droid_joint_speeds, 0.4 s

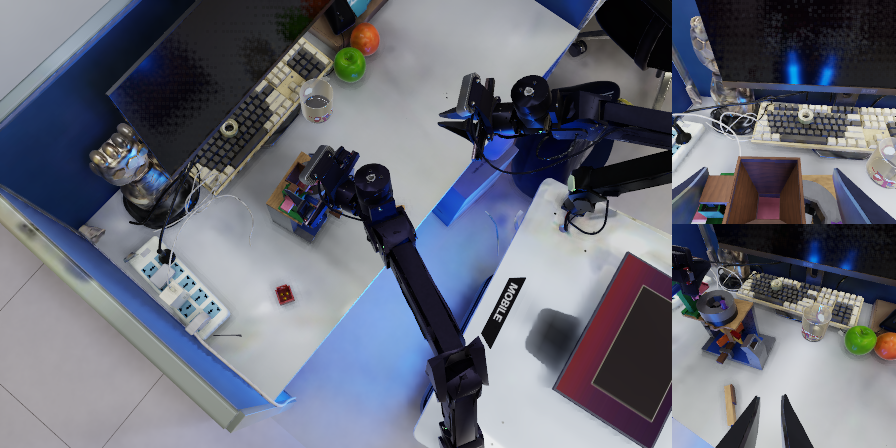R joints 17 58 57 -24 0 0, 340 -204 285, 84 26 -47, 29 -96 -2, 14. L joints -39 116 99 -5 -35 -11, 528 26 261, 94 -2 -33, -3 -100 -2, 84. Camera 269 337 1332, 14 -23 -96, -86 -50 0

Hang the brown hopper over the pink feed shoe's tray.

[0.00, 0.00, 0.00, 0.00, 0.00, 0.00, 0.84, 0.01, 0.00, 0.01, -0.04, 0.03, -0.01, 0.03]
